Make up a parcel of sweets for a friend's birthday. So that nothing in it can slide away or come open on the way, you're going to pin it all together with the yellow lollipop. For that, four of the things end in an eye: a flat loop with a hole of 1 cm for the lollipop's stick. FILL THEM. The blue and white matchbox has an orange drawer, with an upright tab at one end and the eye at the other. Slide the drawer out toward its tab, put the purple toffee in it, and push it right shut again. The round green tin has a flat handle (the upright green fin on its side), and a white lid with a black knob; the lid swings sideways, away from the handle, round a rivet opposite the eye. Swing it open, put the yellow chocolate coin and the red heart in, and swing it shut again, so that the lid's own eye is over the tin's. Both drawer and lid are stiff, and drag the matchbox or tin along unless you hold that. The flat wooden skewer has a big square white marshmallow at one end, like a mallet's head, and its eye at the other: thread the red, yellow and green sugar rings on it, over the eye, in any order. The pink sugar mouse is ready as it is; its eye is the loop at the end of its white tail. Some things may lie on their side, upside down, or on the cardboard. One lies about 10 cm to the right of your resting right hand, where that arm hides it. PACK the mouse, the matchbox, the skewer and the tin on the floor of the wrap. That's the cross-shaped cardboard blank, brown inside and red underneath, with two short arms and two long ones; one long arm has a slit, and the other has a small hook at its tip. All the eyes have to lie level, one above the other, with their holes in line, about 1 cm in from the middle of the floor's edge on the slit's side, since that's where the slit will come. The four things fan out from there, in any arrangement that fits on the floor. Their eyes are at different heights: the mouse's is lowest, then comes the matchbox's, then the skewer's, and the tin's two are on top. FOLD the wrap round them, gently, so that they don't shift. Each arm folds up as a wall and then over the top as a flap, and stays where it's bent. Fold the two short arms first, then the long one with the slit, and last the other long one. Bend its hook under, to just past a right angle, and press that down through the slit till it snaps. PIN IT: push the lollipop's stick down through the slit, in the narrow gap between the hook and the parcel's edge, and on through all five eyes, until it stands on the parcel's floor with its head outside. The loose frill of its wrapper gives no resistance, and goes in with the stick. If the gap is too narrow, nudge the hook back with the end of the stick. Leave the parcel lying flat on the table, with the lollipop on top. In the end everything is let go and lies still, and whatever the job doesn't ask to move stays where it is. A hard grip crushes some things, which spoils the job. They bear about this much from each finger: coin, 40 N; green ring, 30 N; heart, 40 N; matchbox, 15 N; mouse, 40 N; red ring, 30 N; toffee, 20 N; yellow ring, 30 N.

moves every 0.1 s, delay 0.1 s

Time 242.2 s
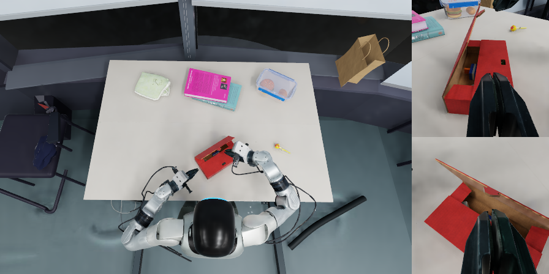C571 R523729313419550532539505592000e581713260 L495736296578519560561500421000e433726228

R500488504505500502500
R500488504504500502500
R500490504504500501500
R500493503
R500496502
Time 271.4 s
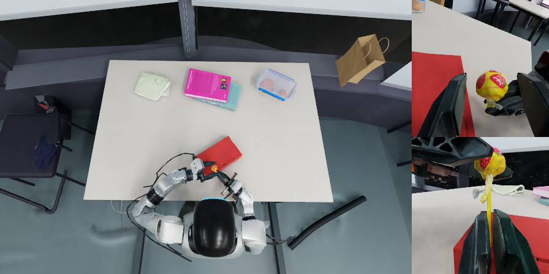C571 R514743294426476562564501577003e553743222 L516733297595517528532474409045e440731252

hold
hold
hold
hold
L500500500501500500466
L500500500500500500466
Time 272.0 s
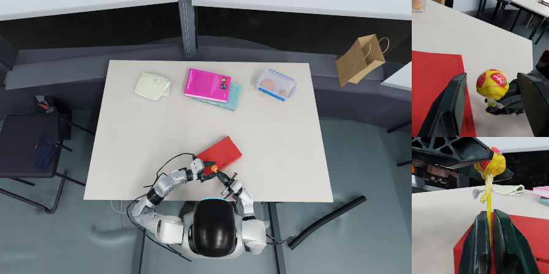C571 R514743294426476562564501577003e553743222 L516734297594517528532475409040e440731252

L500500500500500500478
L500500500500500499489
L500500500500500500489
L500500500500500500489
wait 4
R500500500500500500540
R500500500500500501540
R500500500500500501540
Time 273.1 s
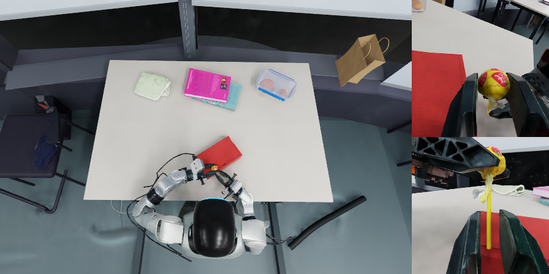C571 R514743294426476562564501577023e553743222 L516734297594518528532476408024e440731252

R500500500500500500521
R500501500500500500508
hold
hold
hold
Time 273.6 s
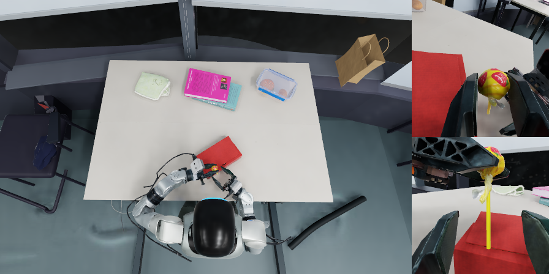C571 R515743294426476563564501577054e553742221 L516734297594518528532476408024e440731252

hold
R508503494
R517506487
R523507482
R527508482
R532502487497500496500
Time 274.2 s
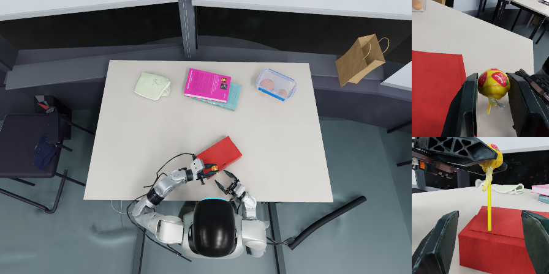C571 R519744289426475562564502577054e555741219 L516734297594518528532476408024e440731252

R539497492494499491500
R533494496494498491500
R533491498494498492500 L505500504501495503490
R537492498492498491500 L509500509503490506490
R534493499493499491500 L510500507503490506490
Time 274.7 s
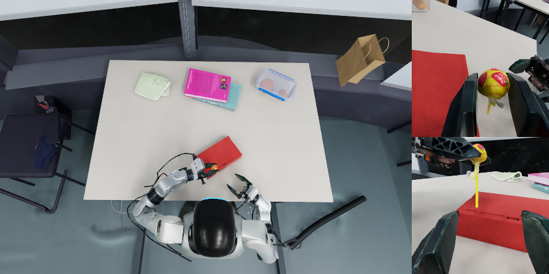C571 R533744285422489561561501579054e566735215 L517734298593519532536478410024e441731253

R535492499493499491500 L510501508503489506490
R538491499494499490500 L510502509503488507490
R536492499494499490500 L510501507502490507490
R532492500495500492500 L508502506501491507490
R529493500496500493500 L508502505501492505490
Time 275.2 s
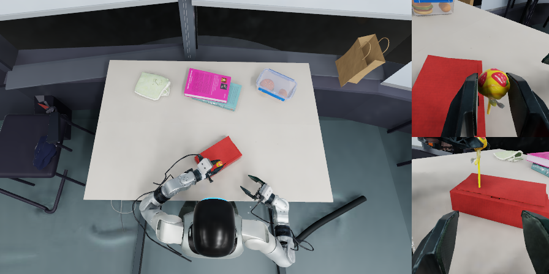C571 R546741283419506558558502581054e576725214 L521733303584525548553487416024e446734257

R528494500496500493500 L508502504501494504490
R526495501497501494500 L506503503501495504490
R522495501497501494500 L505502502501495504490
R518496501498502495500 L504502501500497503490
R512497502499502497500 L505501501500497503490
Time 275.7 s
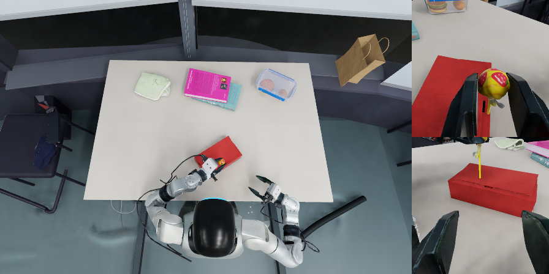C571 R554740283418515555556502583054e580720214 L524734305577529557561492421024e451735261

R509497502 L506501503501495503490
R508498502 L507501504501494504490
R507498502 L507502504501494504490
R507498502 L506503505501494505490
R507498502 L504503502500496503490
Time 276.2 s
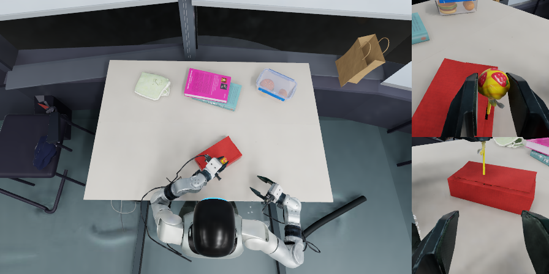C571 R555740282418516555557503582054e581719214 L526733307570531564568498427024e456736263

R506498502 L503502500
R503499501 L502502498
L502502498
L502501498
L502501498
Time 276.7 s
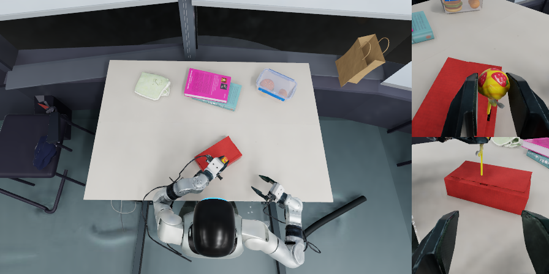C571 R557739283419517557558501582054e581719214 L526734307568532566570500429024e458736264

L502501499
hold
hold
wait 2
L501502501
L502505501
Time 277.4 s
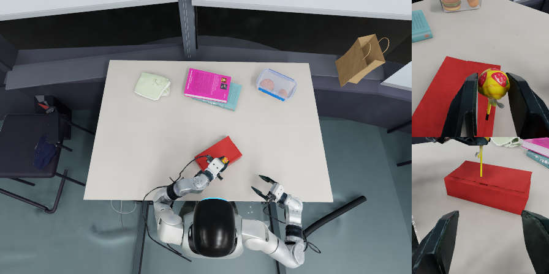C571 R557739283419517557558501582054e581719214 L527734307568533566570499428024e458737264

L502505501
L502506502501499499490
L502506502
L502506502
L501503502
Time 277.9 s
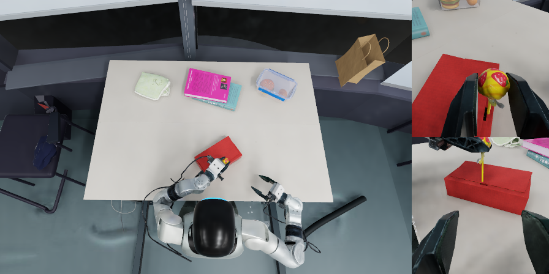C571 R557739283419517557558501582054e581719214 L528737307568533565570498428024e458737263

hold
hold
hold
hold
L499502500501500499490
L499504500
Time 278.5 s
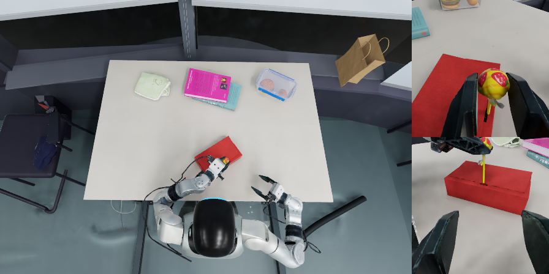C571 R557739283419517557558501582054e581719214 L528737308568532566570499428024e458738262

L499504501
L498505502
L498505502
L499506501
L499507501
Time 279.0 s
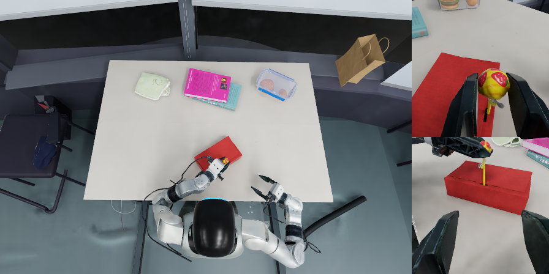C571 R557739283419517557558501582054e581719214 L528739308569530566569498428024e457738261

L499510500
L498511500
L500500500500500500490
hold
hold
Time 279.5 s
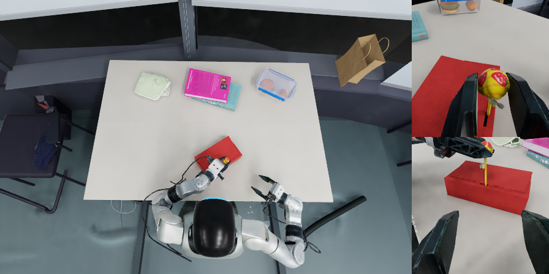C571 R557739283419517557558501582054e581719214 L529739308570527566569497428024e457738260

hold
hold
hold
L499498499499500502490
L499495497498500504490
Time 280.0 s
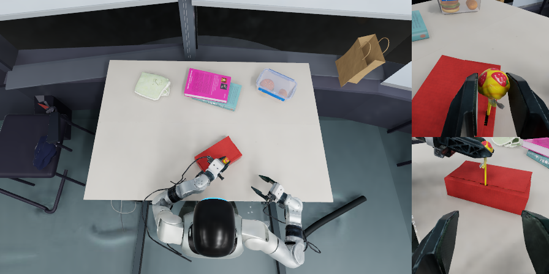C571 R557739283419517557558501582054e581719214 L528739308569528566570498428024e457738260

L499495498498500503490
L500496499
L500497500
L501497500
L501497500
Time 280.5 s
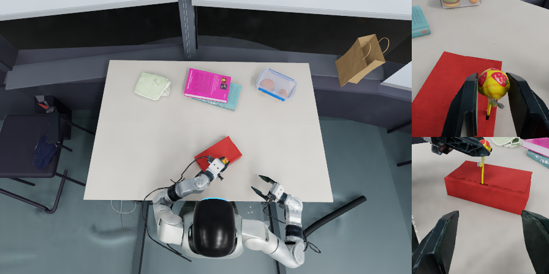C571 R557739283419517557558501582054e581719214 L527738308568533566570499429024e457738262

L501497500
L501497500
L501497500
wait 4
L500502500
L500504501501500499490
L500505501
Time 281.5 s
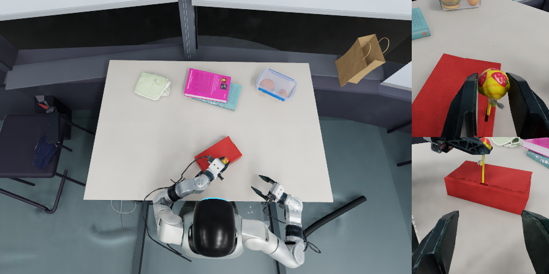C571 R557739283419517557558501582054e581719214 L528737308568531566570498428024e457738262

L500508501
L499508501
L498509501
L498510502
L498511501
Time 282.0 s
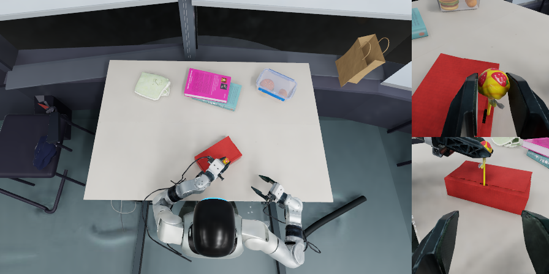C571 R557739283419517557558501582054e581719214 L528739308569530566569497428024e457738261

L498512501
L497515500
L500500500500500500490
L500500500
hold
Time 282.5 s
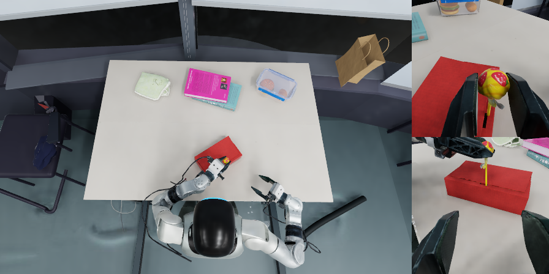C571 R557739283419517557558501582054e581719214 L529739308570527566569497428024e457739260

L499502500
L499502500
L499502500
L498499498499500502490
L497496496498500503490
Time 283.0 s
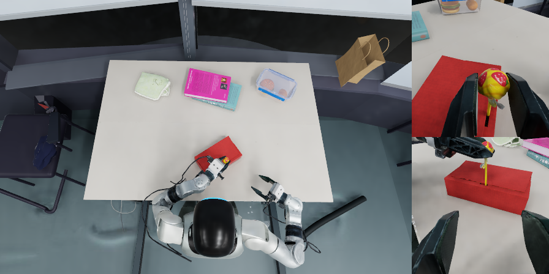C571 R557739283419517557558501582054e581719214 L528739309569528566570498428024e457739260

L498496496499500503490
L499498498
hold
hold
hold
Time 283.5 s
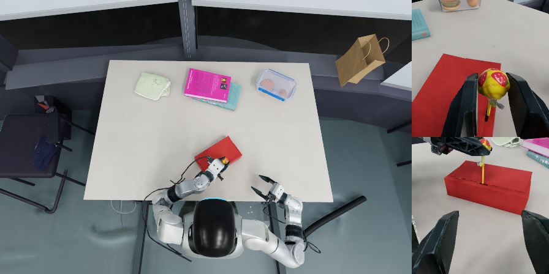C571 R557739283419517557558501582054e581719214 L528738308568530566570499428024e457738261

L501501500
L501502500500500499490
L501504501
L501505501
L499506502
L499506502
L499508501
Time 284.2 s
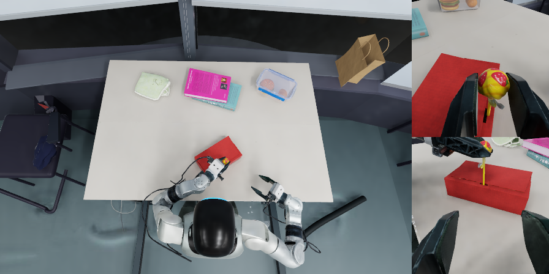C571 R557739283419517557558501582054e581719214 L528739308569530566569498428024e457738261

L499510501
L499511500
L500500500500500500490
L500500500
hold
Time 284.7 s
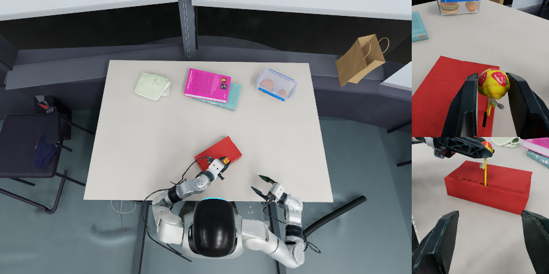C571 R557739283419517557558501582054e581719214 L529739308570527566569497428024e457739260

hold
hold
L498499499
L497496498499500503490
L498496498
L499497498
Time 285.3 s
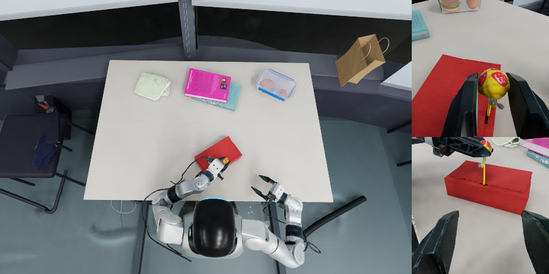C571 R557739283419517557558501582054e581719214 L528738308569529566570498428024e457738260

hold
hold
hold
hold
L501501501501500499490
L501503501
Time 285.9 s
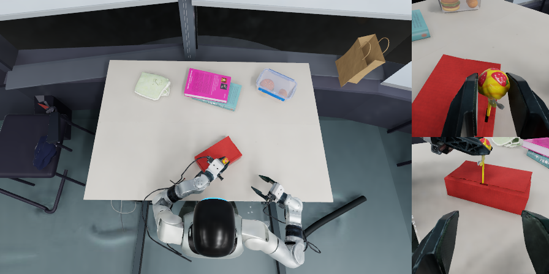C571 R557739283419517557558501582054e581719214 L528738308569530566570499428024e457738261

L501505501
L500506502
L500505502
L499505502
L499507501
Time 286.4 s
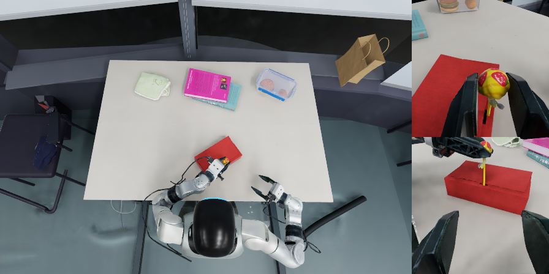C571 R557739283419517557558501582054e581719214 L528739308570528566569498428024e457739260

L499510501
L499512500
L500500500500500500490
L500500500500500500490
hold
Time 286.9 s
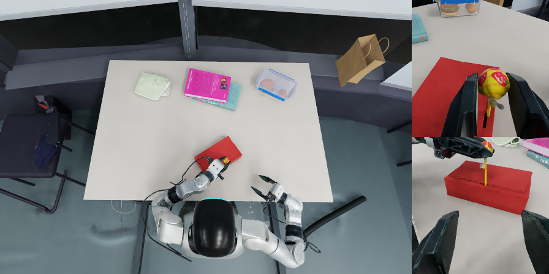C571 R557739283419517557558501582054e581719214 L529739308570526566569497428024e456739259

hold
hold
L498499499499499502490
L497496498498499504490
L498496498498500503490
L500496498
